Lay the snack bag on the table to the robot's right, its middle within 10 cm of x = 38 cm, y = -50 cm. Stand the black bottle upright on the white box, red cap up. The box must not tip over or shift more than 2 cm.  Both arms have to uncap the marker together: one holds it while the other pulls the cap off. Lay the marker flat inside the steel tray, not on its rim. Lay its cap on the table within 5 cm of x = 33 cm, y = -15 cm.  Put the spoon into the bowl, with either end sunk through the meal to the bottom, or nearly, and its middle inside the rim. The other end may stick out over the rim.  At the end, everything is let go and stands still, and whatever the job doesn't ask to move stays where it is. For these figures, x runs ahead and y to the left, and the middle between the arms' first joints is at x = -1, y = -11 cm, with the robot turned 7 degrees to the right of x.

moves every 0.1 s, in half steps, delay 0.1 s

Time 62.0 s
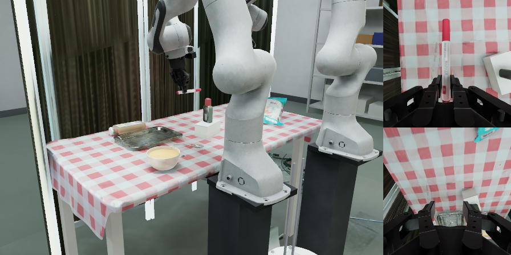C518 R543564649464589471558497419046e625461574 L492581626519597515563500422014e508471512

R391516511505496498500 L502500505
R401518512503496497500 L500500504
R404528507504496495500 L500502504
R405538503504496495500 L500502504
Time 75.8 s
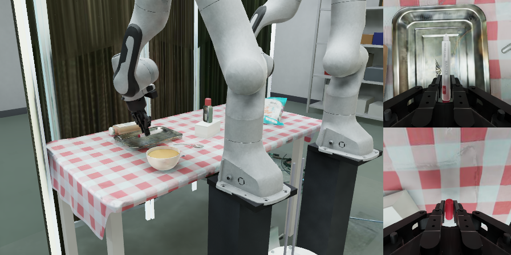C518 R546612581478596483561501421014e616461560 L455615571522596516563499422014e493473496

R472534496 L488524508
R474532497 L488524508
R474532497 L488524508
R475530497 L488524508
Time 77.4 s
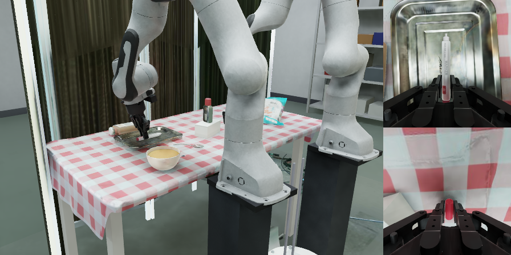C518 R542620581477596482562500421014e607466568 L453619572520597516562500421014e490476498

R503494499 L503496497
R503494499 L503496497
R503494499 L503496497
R503494499 L503496497
R503494499 L503496497
R503494499 L503496497
R503494499 L503496497
R503494499 L503496497
R503494499 L503496497
R503494499 L503496497
R503494499 L503496497
R503496499 L503498497
R503496497 L503498497
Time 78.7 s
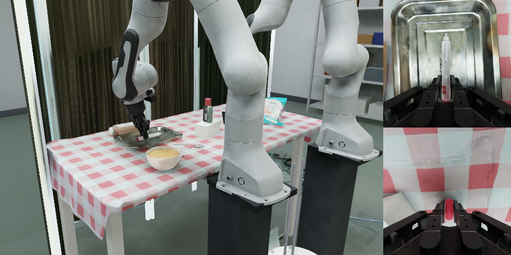C518 R542620581476595482562500421014e606466568 L453619572520597516562501422014e490476498

R505498498 L504498495
R506500496 L504500495
R506500496 L503500497
R503500497
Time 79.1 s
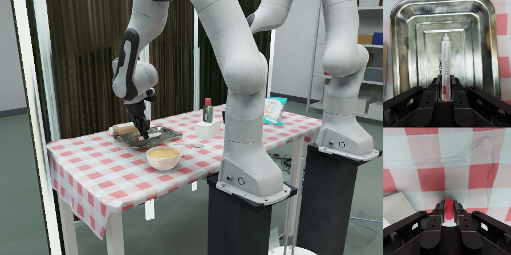C518 R542619581476596482562501421014e607466568 L453619572520597516562500421014e491476498

hold
hold
hold
hold
R500500500500502500527 L499500502501500498526
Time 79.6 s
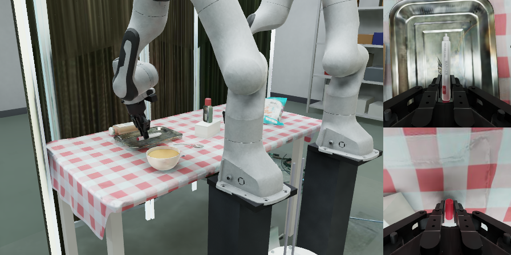C518 R542619581477596482562501422014e607465567 L453619571520597516562500421014e491476498

R500500500500502500527 L499500502501500498526
R500500500500502500527 L499500502501500498526
R500500500500502500516 L497500501500500500515
hold
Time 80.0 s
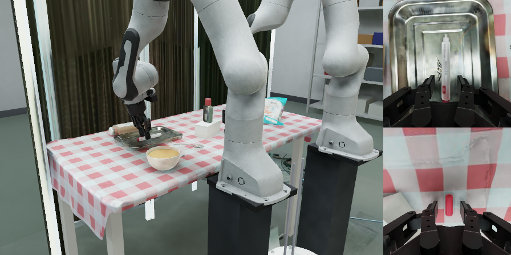C518 R543619581477596482562500421039e607465567 L454619571520597516562500421039e491476498

hold
hold
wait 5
R500490500 L497492501
R500480500 L498484499
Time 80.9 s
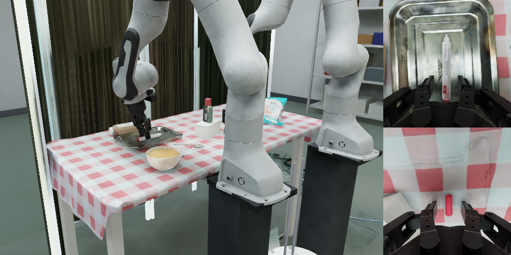C518 R543619581476596482561500421040e607465567 L453619572520597516562500421040e491476498

R500452500 L499460497
R501426498 L501438496
R500394496 L500408487497500503500
R498368495 L501386479496498505500
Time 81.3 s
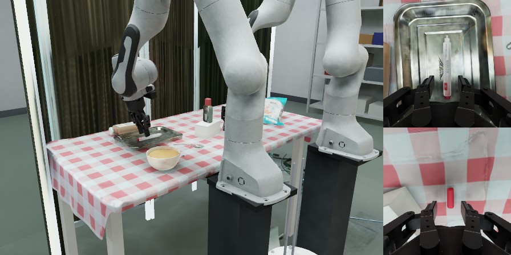C518 R541614580476595483560501420040e612463563 L453614571520597515561500421040e494473497

R495350492 L503370463492498510500
R493342489 L508364450490498515500
R490346486503494497500 L512364434487498519500
R490356488504492495500 L517366427486498520500
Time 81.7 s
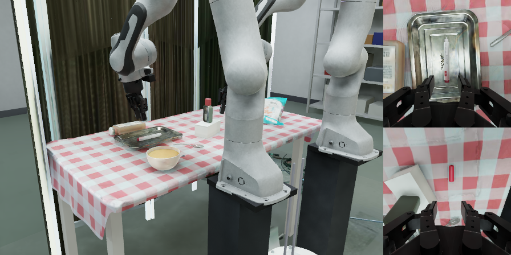C518 R537593578474595481560501420040e627457550 L450596568515598511561499421040e507465493

R488390491505486493500 L518382428487498519500
R484418498507480494500 L516396434489498517500
R484450503505478493500 L516420446491498514500
R480478503508468490500 L513434454493498512500
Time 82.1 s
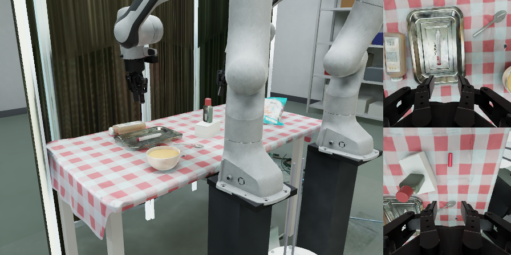C518 R535575575475595482565503424040e640456540 L451577560506600503561499421040e526458489

R478494502511458489500 L511442459494498511500
R472502500512448490500 L509464469495498507500
R467506498511442489500 L508482478
R462512499511438489500 L507500486
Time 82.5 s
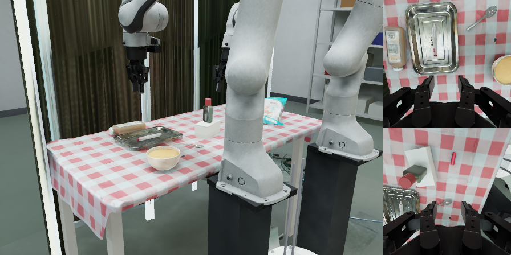C518 R533571573480597484577505436040e641456539 L451567555500600499561499421040e536457487

R459516502511436489500 L508510490
R456520503511436489500 L507512492
R456520503509436488500 L504510495
R458520504509438488505 L503504499
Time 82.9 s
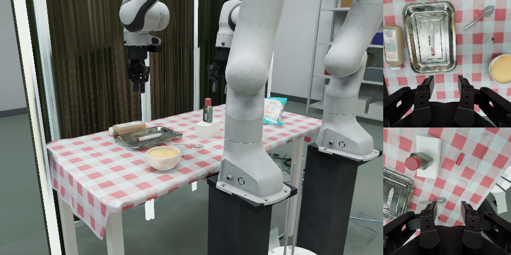C518 R529571570487598486591507460040e637456542 L452567554501600498562498421040e538456487

R458518504511438489505
R457516505511438489505 L498496506
R458516504511436489500 L498496506
R458516504511436489500 L499498504
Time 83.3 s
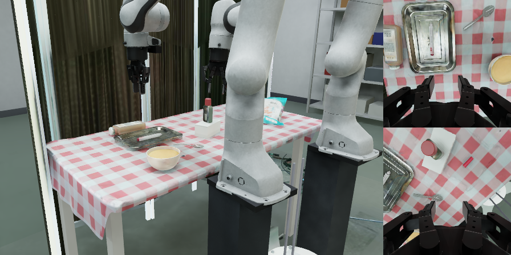C518 R526571568492599488598506483045e633456544 L452568553501600498562498422040e538456487

R456516505511436489500
R453516506512438492500
R449516505510438495500
R447518504510438497500
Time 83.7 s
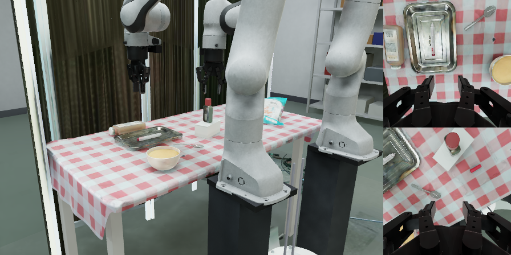C518 R522571565496600493599504512045e629457547 L452567554500600499562499422040e539456487

R445518503511438500500
R441518504510438502500
R437518502511438504500
R435518501511438504500
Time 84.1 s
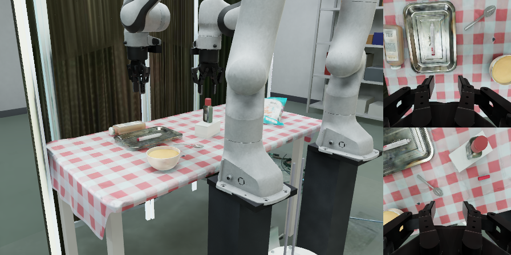C518 R516570561496600498590505543045e625457548 L452568554500600499562499422040e539456487

R435520501511438504500
R435520501511438504500
R435520503511438504500
R435520503511438506500
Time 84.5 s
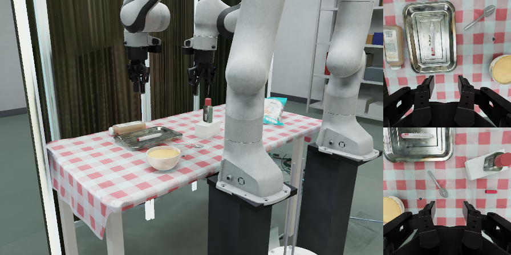C518 R510570558492600501575505566045e622458549 L452568554500600499562499421040e539456487

R433520503511438506500
R434522501511438506500
R434522501511438504500
R437536502509444503500
